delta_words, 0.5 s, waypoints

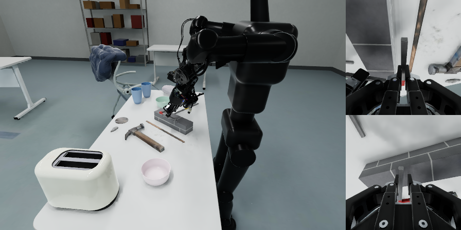R 6 482 956, -34 93 -17, 48 1 -88, 19. L -24 476 877, -35 88 31, -66 0 -75, 8. Camera 572, 0 48 88, 100 0 0

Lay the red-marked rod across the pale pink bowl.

R right 2 near 3 tipaway 0 close 1 L up 1 away 2 close 8
